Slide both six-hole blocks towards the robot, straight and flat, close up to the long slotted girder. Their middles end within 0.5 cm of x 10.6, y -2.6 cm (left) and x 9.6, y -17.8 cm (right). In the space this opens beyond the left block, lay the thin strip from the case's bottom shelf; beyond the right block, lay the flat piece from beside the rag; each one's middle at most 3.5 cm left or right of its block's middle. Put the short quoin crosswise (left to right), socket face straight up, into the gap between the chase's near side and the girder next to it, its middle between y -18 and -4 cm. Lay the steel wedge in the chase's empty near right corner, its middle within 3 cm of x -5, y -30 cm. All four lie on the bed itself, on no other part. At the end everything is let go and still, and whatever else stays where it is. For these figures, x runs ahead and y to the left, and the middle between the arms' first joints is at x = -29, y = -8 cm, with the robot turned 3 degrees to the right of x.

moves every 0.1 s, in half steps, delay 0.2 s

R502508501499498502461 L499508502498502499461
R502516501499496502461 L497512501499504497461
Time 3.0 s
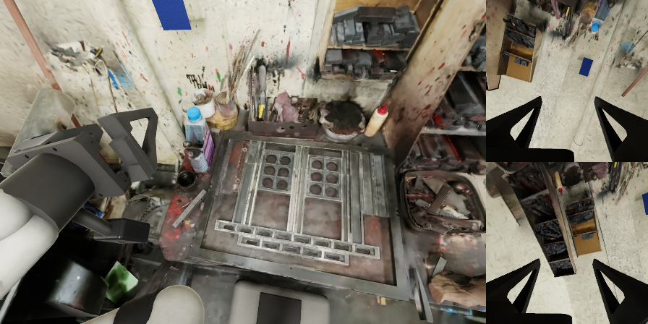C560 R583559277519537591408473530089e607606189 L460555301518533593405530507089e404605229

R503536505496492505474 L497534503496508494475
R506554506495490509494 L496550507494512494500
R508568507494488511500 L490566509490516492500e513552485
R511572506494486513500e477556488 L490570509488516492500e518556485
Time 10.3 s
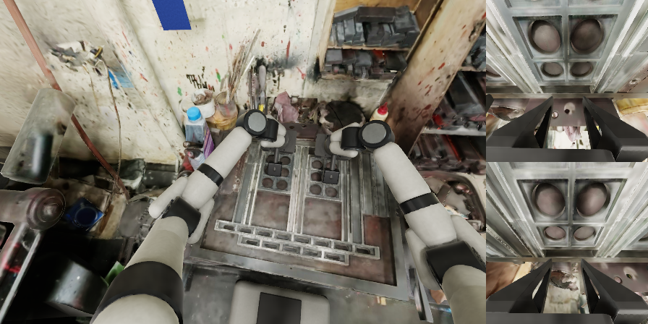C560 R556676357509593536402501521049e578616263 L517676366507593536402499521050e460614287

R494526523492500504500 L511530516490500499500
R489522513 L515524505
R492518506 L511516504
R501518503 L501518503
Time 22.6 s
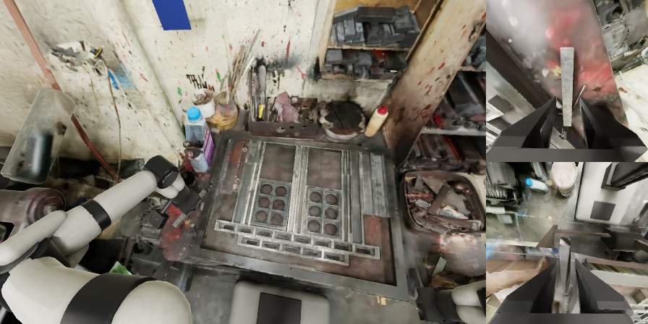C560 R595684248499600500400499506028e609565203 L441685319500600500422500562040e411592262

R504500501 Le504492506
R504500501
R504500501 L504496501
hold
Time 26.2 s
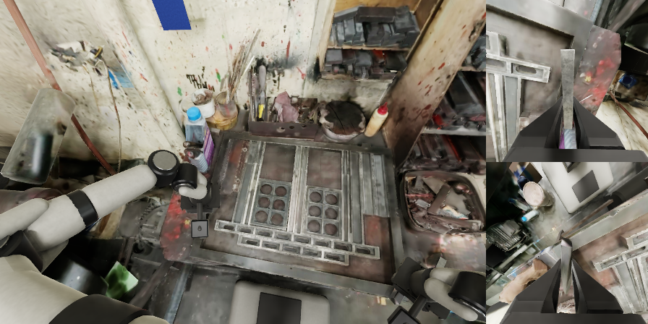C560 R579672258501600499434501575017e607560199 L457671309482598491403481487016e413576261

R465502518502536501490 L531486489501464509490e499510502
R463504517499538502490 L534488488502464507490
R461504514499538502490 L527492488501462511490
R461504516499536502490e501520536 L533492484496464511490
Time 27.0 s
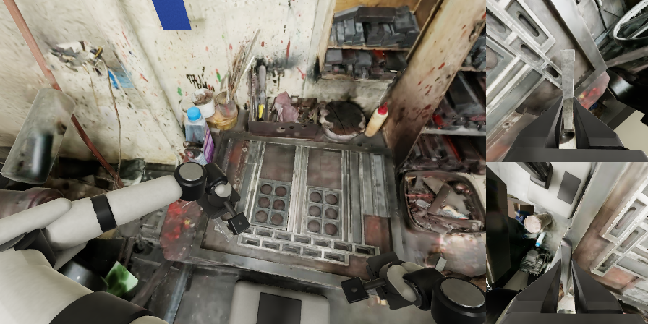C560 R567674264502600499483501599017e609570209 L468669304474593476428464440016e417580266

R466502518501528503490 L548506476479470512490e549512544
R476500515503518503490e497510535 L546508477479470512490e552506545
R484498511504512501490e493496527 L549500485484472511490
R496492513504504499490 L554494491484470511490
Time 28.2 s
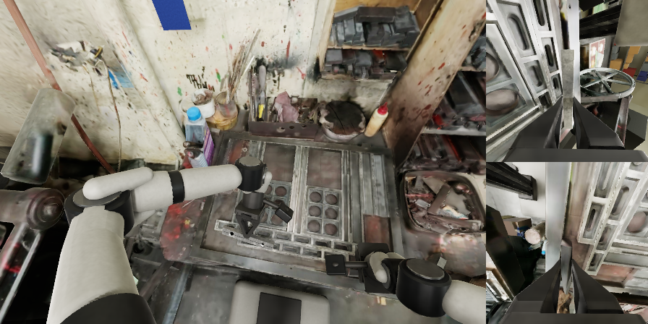C560 R561675267501600499506501600017e608573220 L489672291480572433476430433016e439586282

L522500492493490502490e532482511
Re492482512 L516498501497494501490
Re491482514 L520494504497494501490
L517496499497492503490
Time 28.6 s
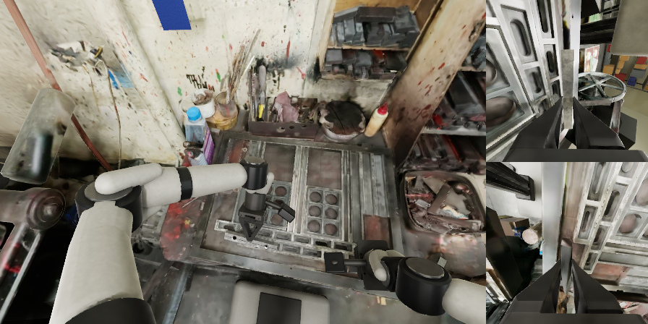C560 R560674268500600500506500600017e608572220 L491673289482567428483426435016e443585284

R501498504 L515498501498494499490e519488506
L511496499e514486503
L504496508
L506496508
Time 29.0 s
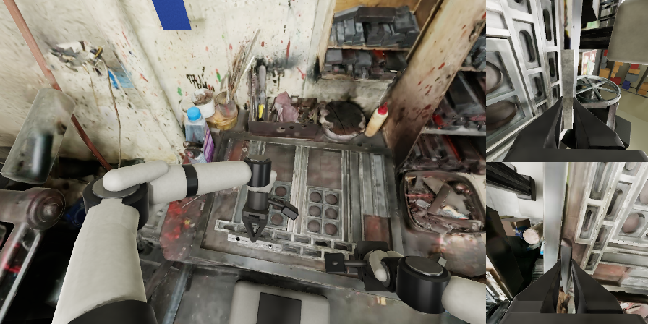C560 R561674268501600500506500600017e607571221 L492673289484566426487425435016e445585285

R501502496 L504496506
R501502496 L505496504
L505496504
L505498504
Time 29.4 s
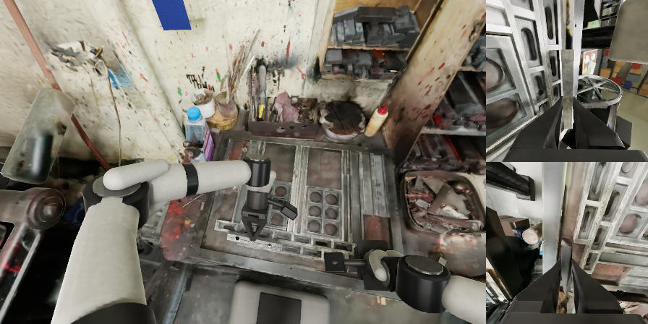C560 R560674268500600500506500600017e607570221 L492673289484566427487425435016e446584285

L504498501
hold
hold
hold
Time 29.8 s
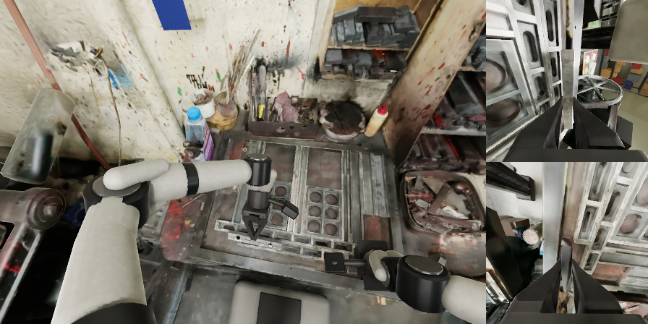C560 R560674268500600500506500600017e607570221 L493673289484567427486425435016e446584285

R500506500 L500504500
R500512500 L500508500
R501518498 L500514500
R499520496 L500516500e520490504
R499518497 L500516500e524486504
R497516497e494502517 L498512499
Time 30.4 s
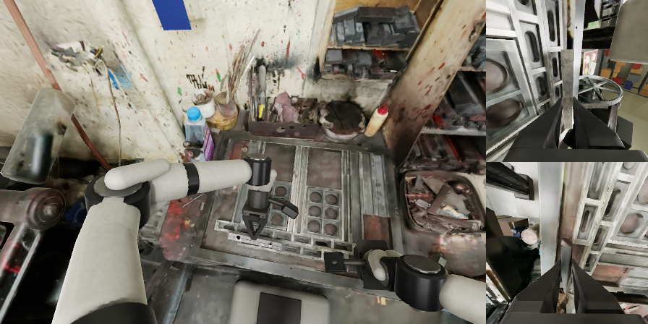C560 R561676269501600501506499600017e607571222 L493674290485566427486425435016e447584285

R499516497e494500517 L502510501
R499514502 L499512497
R498506506 L497510497
R499504502 L495508496e510494501
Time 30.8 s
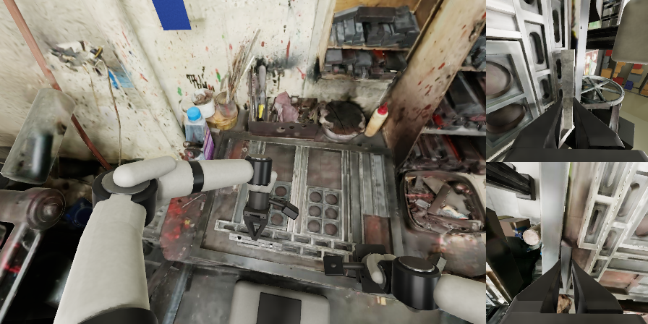C560 R561679267501600500506500600017e606572225 L494676290485567427486425435016e450583286

L495506496e508494501
L496504499
L496504499
L494504498
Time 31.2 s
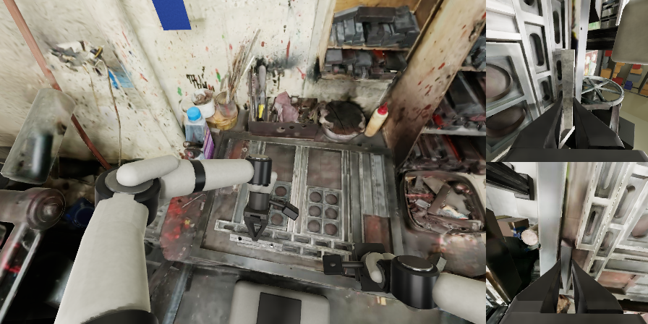C560 R561679268501600500506500600017e606572225 L494676289485566426486425436016e450582286

L497504497
L497504497
L497504497
L497504497
L498502499
hold
R499502502500500500517 L498502499500500500514
R499504502500500500517 L498502499500500500507
R499502502500500500515 L498500499500500500506
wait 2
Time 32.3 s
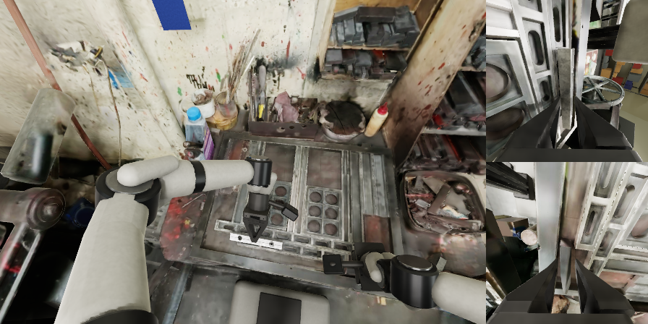C560 R561680268501600500506500600031e606572225 L493677289485566427486425435023e451582286

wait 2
R500492500 L501500504
R500482500 L502500507
R508468501501496498500 L503502516
R523458501501492496500 L507500523
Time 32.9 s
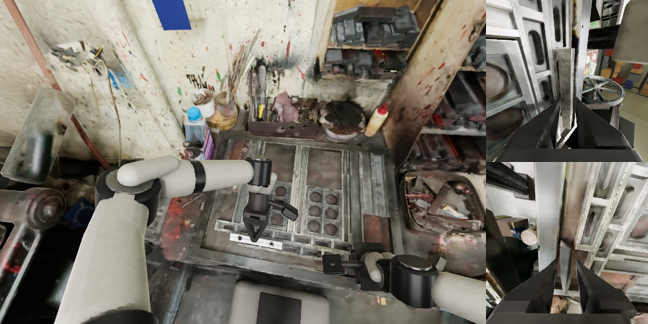C560 R560679268500600500505500600031e606571224 L493677290485566427487425435023e451582286

R544464502502484494500 L511492525504500499500e522484503
R559472501502476494500 L509490522511500498500e517474499
R577484503503472491500 L506480519520502496500
R585492503504472489500 L505474516527502494500
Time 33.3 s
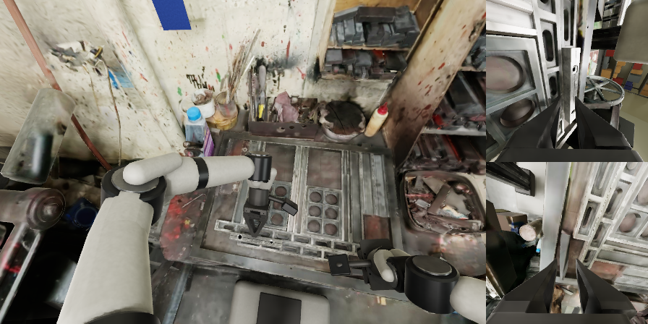C560 R565672269501600502493499600031e605564218 L494677294485568428487427433023e452580286

R559498499501480492500 L501480504518500496500
R558498498500480494500 L492488499522498497517
R565500501503472492500 L493492496529498495517
R560500497503480492500 L494490492520500496510
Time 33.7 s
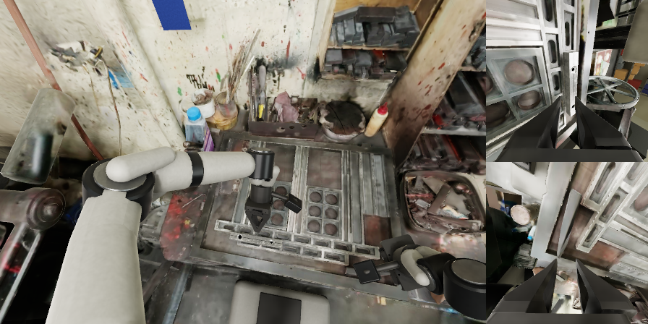C560 R578671270505600505475497597031e604559210 L495673296487580441483440422030e450574285

R560500497503480492500 L495492496520498496500
R563500500502472494500 L492496493527498494500
R558500503502480494500 L492498487520498496500
R558498503503480492500 L493498489522498497500
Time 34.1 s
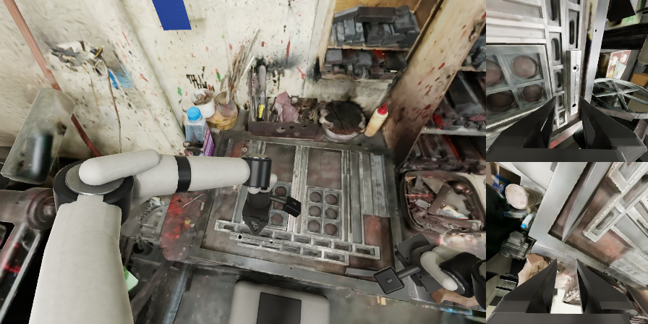C560 R590672270509599507457497590032e604558207 L495672295491590457481456412039e445570282

R559500505504470493500 L494496492529498495500
R556500504504478493500 L494496485520500496500
R552506507502480494500 L493498489518500496500
R549512510502476494500 L492498493523498495500
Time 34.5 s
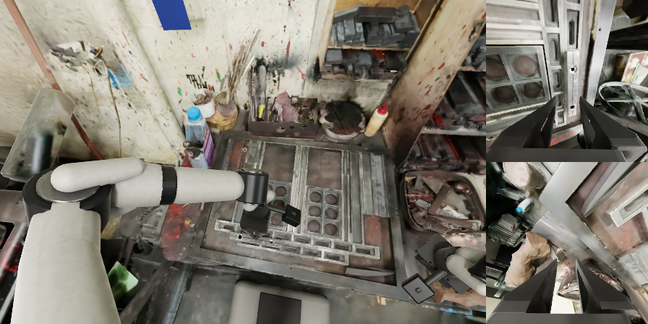C560 R602672270513599510444499583032e603557206 L495671292494596471479471407039e439568279

R559512513504478493500 L492496487520498496500
R536518506501482498500 L493498489518498498500
R527516507501486498500 L494500492515498499500
R521514507501488498500e508514507 L495500490511500498500
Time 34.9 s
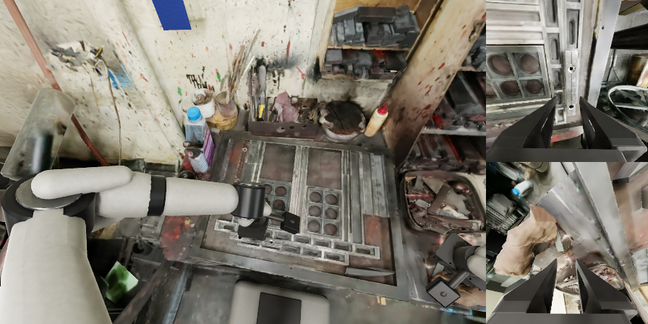C560 R612674272514598514433499574032e604558208 L495670292498599487479487403039e436567276

R515512505501490498500e508514503 L495502490509500499500
R516514497500492500500 L496500492507498498500e485512495
R514514490 L496502492504498499500e487512496
R516508497499496497500 L499500497507500498500
